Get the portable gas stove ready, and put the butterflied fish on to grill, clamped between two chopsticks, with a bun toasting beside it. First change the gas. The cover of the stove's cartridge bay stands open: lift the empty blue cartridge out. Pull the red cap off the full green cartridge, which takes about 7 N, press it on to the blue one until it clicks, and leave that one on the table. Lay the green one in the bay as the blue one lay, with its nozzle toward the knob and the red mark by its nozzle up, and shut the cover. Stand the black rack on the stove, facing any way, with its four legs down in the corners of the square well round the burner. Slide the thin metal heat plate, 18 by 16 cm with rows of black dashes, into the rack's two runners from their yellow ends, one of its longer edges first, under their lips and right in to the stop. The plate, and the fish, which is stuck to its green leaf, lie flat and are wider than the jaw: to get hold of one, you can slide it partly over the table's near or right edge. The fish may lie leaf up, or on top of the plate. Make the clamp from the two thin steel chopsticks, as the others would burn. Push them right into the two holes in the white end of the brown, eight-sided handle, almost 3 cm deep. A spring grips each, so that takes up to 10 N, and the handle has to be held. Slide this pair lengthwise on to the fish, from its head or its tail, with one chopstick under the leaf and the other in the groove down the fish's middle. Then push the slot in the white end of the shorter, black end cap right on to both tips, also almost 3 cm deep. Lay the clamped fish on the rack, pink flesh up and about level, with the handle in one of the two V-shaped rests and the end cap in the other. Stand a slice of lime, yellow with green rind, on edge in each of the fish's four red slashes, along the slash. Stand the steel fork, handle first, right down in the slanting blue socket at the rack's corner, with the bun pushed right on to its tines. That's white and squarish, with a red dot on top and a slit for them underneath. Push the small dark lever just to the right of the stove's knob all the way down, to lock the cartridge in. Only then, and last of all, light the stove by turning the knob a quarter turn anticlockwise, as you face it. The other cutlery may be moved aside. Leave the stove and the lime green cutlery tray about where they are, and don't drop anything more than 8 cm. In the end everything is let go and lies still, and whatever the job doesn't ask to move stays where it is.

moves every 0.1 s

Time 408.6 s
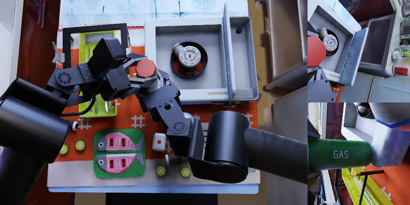C579 R493665299462554575411500455052e593623232 L495648298574557536544500410046e416635209

R500502499
R500502499
R500502499
R500502499
R500502499
R500502499
hold
L500491500
L500482499
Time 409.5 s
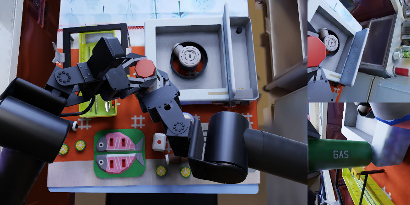C579 R492665299462553575411500455052e593623232 L495647297573558536545499411046e416634210

L501475500
L501475501
L501477500
L501476500
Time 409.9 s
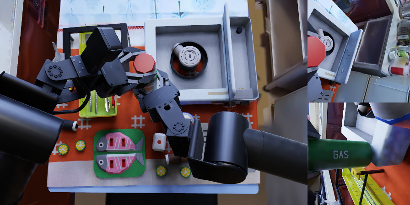C579 R492665299462553575411500455052e593623232 L495637297573557536545499410046e416633214

L501485500
L501494501
hold
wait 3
R511495502495501507490
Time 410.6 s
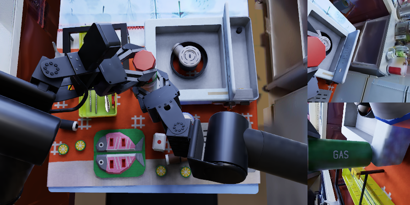C579 R493665299461554575411498455052e594622231 L495635298574557536544500410046e416633216

R521489504492501514490
R526485506492501517490
R525481508493501518490
R525478508493501519490
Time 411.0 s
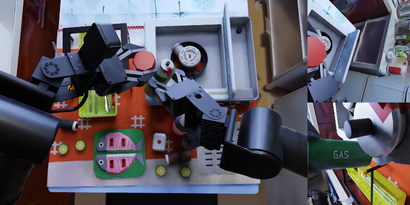C579 R502661300449553567414471458052e606618225 L495635298574557536544500410046e416633216

R526478508493501519490
R525479509493501518490
R525479509493502518490
R525479509493502518490
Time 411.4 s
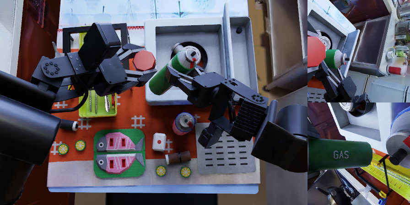C579 R512655302436546562425444465052e615612219 L495635298574557536544500410046e416633216

R526481509493501517490
R526481509493501518490 L504510489500507500490
R526480510493502518490 L507520478500513500490
R526481509492502517490 L506529473499515501490
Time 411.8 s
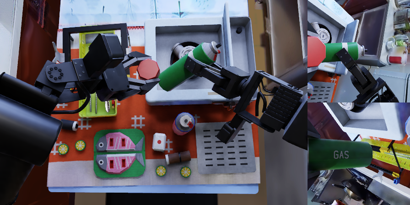C579 R522649304426536557442422475052e621606215 L498639292578556527533500405046e413632213

R526481509493501517490 L506530473499515501490
R526482509493502517490 L505530473499515501490
R525484508492504517490 L505529473499515501490
R523486507492505517490 L506529473499515502490
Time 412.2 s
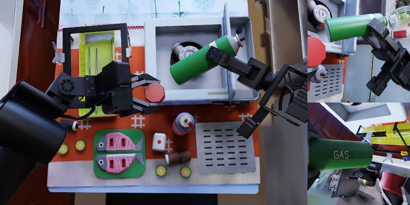C579 R532643307421524557463408488052e625601212 L501650281582556509511500401046e408630209

R523489506492506516490 L506528473500516502490
R522492506491507515490 L506528474500516501490
R521493505491508515490e503500489 L505528475500515501490
R520495504491509514490e503501488 L502517486500508501490
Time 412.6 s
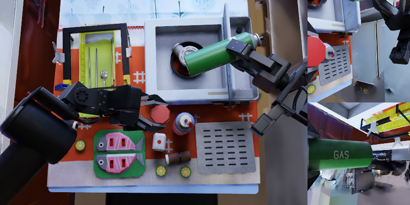C579 R543642309424515563486401507052e627600208 L504661270582557490489499401046e406629208

R519497503490510514490 L500506496
R518499502490511513490 L499500501
R518500502491512512490
R515501501490512511490
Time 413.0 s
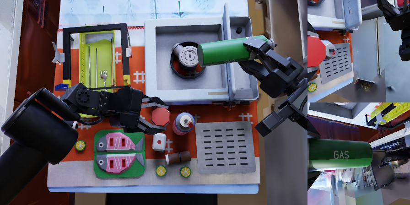C579 R550643310433513573504402522052e628599205 L504661270582557490489500401046e406629208

R514501500490511511490
R513501500490511511490
R513503501490512510490
R512503500490513510490
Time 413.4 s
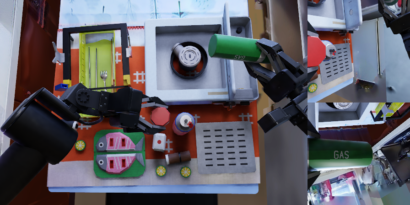C579 R557647311445517581523409535052e629598201 L504661270581557491489500401046e406629208

R511503500490513510490
R510503500490512510490
R509503501490512509490
R509503501490512509490
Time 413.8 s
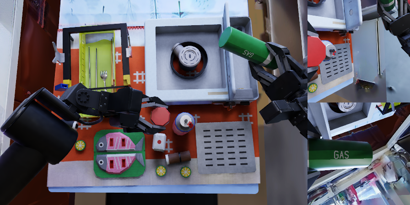C579 R563651311458526587542420544052e630597199 L504661270581557491489500401046e406629208

R507503502490512510490
R506504503490513509490
R504504503490513509490
R502503503490512510490
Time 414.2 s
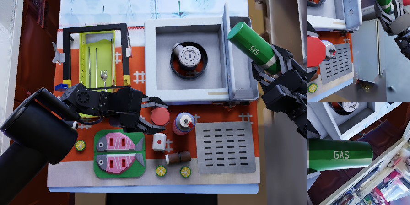C579 R567656311472537588560435547052e629599198 L504661270581557491489500401046e406629208

R502504505490512510490
R501504506491513510490e490520498
R500503507491513509490e488522500
R498504507490513510490
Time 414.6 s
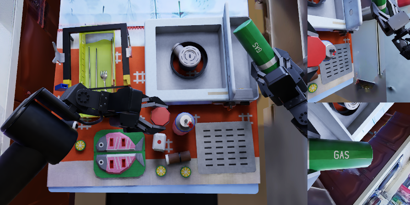C579 R569662311483550585576452544052e625606199 L504661270581557491489500401046e406629208

R498504508490512510490
R496502510491512509490
R498504511491513508490
R495505512491513509490
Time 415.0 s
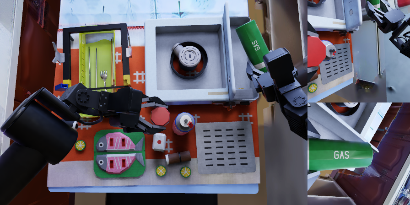C579 R569668312491563577588469535052e618615202 L504661270581557491489500401046e406629208

R495506512491513509490
R494506512490513509490
R494506512490513509490
R496499511496508506490
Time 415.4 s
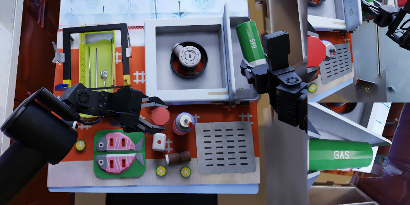C579 R567674314496574567596484523052e608623208 L504661270581557491489500401046e406629208

R497499510496507505490
R497503508494509505490
R495502509494508506490
R497497508498504504490
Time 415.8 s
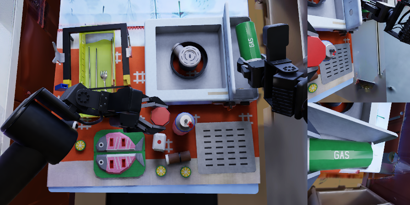C579 R566677316497580560599493514052e601627212 L504661270581557491489500401046e406629208

R499496508499504503490e488506506
R498498507498505503490e486507507
R497499507497505503490
R498499507497505503490
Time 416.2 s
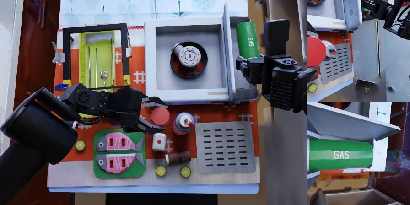C579 R566679316498583556600497508052e597629214 L504661270581557491489500401046e406629208

R498499507497505503490
R498498506498504503490
R498495506
R499494505
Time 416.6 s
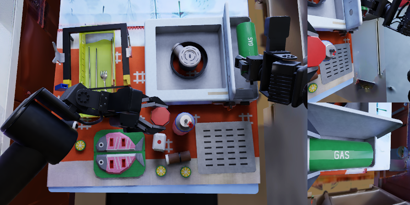C579 R566681317498585552600500504052e595630216 L504661270581557491489500401046e406629208

R499494504e504497502
R499494504
R501494504
R501494504
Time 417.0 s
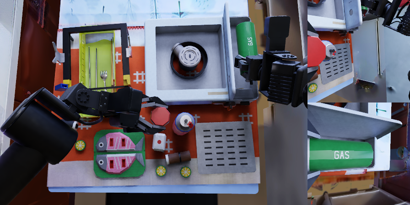C579 R565680317498585553600500504052e595629216 L504661270581557491489500401046e406629208

R500494504
R500495503
R499495503
R499496502
R499496502
R499496502
R499496502
R500496502
R500497502
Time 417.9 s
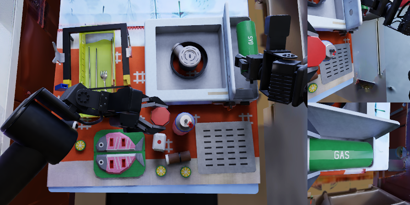C579 R565680317498585553600500504052e595629217 L504661270581557491489500401046e406629208

R500497502
R500497502
R500497502
R500497502
R500498501
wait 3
L502500500
L505501500
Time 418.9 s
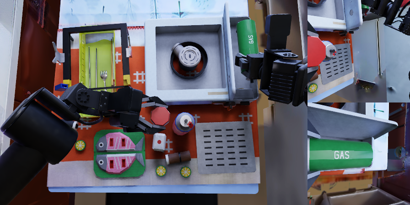C579 R565679318498584554600500504052e595629217 L504661270581558491489500401046e406629209

L507501499500500499490
L505500499
L505501499
L506502499499500499490
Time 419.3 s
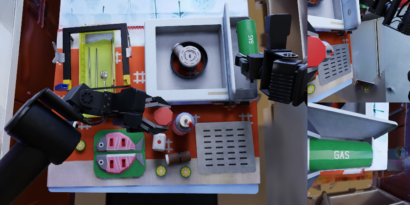C579 R565679318498584554600500504052e595629217 L506661270582557491489500401046e407630209

L507501499
L505501500
L505501499
L506501499500500499490
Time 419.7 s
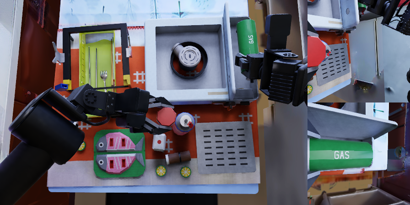C579 R565679318498584554600500504052e595629217 L508661270582556491489500401046e408630209

L507501499
L505501499
L505501499
L506501500500500499490
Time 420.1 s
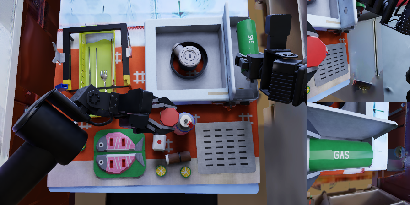C579 R565679318498584554600500504052e595629217 L510661270583555491489500401046e409631209

L507501499
L507501499499500499490
L507501499
L507501499500500498490
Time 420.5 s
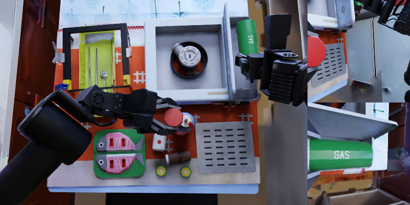C579 R565679318498584554600500504052e595629217 L512661270584554491489500401046e411632210

L505501500
L505502499
L506502499
L507501498
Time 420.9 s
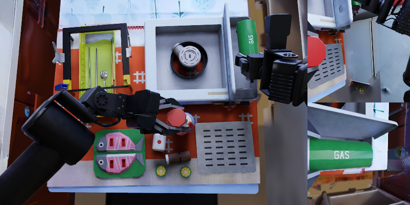C579 R565679318498584554600500504052e595629217 L514661270584553491489501401046e412632210

L505501499
L505501499499500499490
L506501500
L507501499
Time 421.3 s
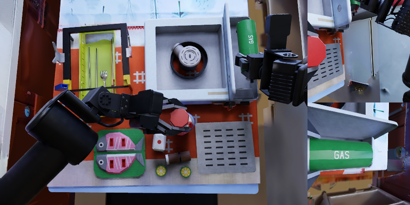C579 R565679318498584554600500504052e595629217 L516662269584553491489500401046e413633210

L508500499500500499490
L507501499
L507501499500500499490
L505501499
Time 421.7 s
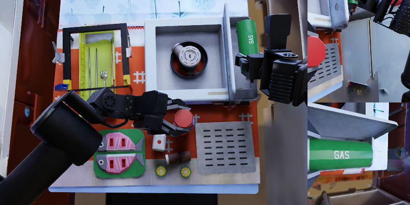C579 R565679318498584554600500504052e595629217 L518662269585552491489500401046e415634210

L505502499
L505504499500499499490
L506504499
L504506498
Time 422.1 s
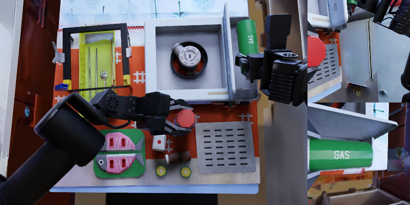C579 R565679318498584554600500504052e595629217 L520663269585551492490501400046e416634210

L503506499
L501507499
L501507499
L501508498
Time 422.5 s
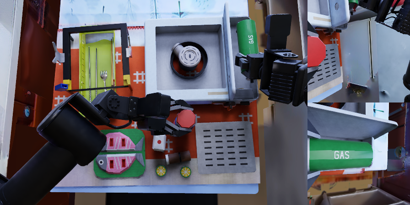C579 R565679318498584554600500504052e595629217 L520665269585551492490501400046e416635209

L501508498
L501506499
L501505499
L501506499
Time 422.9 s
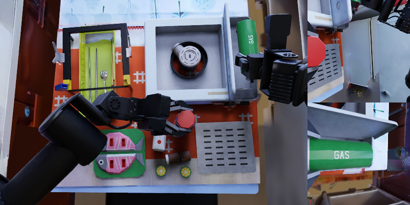C579 R565679318498584554600500504052e595629217 L520667269586551492490501401046e417635209

L501508499
L501506499
L500508498
L500508498
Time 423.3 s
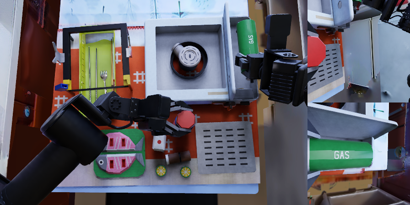C579 R565679318498584554600500504052e595629217 L520668269586551492490501401046e417635209

L500508498
L500506499
L500508499
L500511499
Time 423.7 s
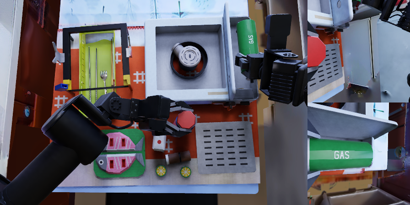C579 R565679318498584554600500504052e595629217 L521669269586550492489502401046e417635209

L499513499
L500500500500500500490
L500500500
hold
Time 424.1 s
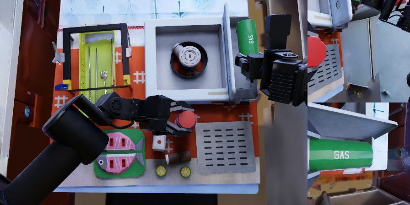C579 R565679318498584554600500504052e595629217 L521669270586550492489503401046e417635209

hold
hold
R498512502 L500501500500500500523
R497524504501500500490 L500501500500500500523
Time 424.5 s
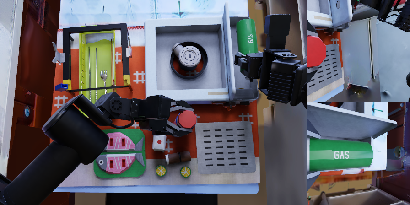C579 R565681319498584555600500504052e595629217 L521669270586550492489503401054e417635209

R497530502 L500501499500500500520
R497529500 L500500499500500500506
R498525499
R498521498
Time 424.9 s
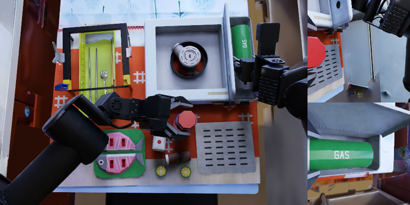C579 R565691320498584555600500504052e595630216 L521669270586550492489503401067e418635209

R498519498 L500508500
R498517498 L500513500
R498513498 L500515499
R498508498 L501509498
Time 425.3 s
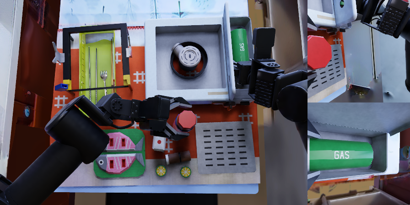C579 R565697319498584555600500504052e594630216 L521673270586550492489503401067e418635209

R498507498 L501507499
R498507499 L501507499
R498508499 L501508499
R498507499 L501508499
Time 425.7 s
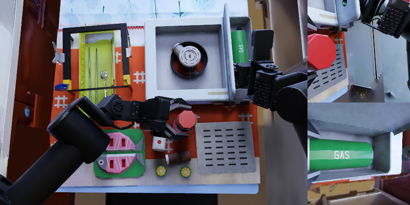C579 R565699319498584554600500504052e594631216 L521675270586550492489503401067e418636208

R498506499 L501507499
R498506499 L501507499
R499506499 L501506499
R498504499 L501503499
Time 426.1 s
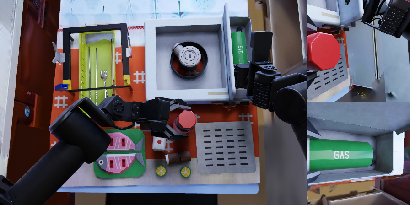C579 R565701319498584555600500504052e593631216 L521678270586550492489503401067e419636208

R498502499
R498501499
R498501500
R498501500
R499501499
R499501500
hold
R499501499
R499501499
R499501500
hold
R499501499
R499501499
R499501500
hold
R499501499
R499501499
R499501500
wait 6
R499501499501500500514 L500500500500500500460
R499501499501500500507 L500500500500500500460
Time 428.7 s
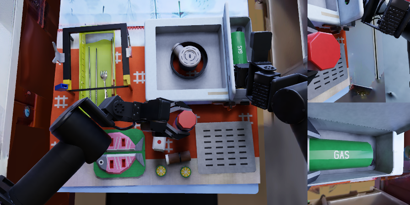C579 R565701319498583555600500503056e593631216 L521678269586550492489503401055e419636208

R499501499500499500506 L500500500500500500460
R499501498 L500500500500500500460
R499501498 L500500500500500500460
R499501498 L500500500500500500460
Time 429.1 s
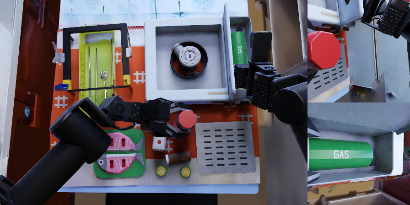C579 R565701319498583555600500504059e594631215 L521678269586550492489503401053e419636208

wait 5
R499476498 L499476500
R500452496 L499453500
R500438495502501501460 L495437503502497498490
R503441490502501500460 L490438504502494499490
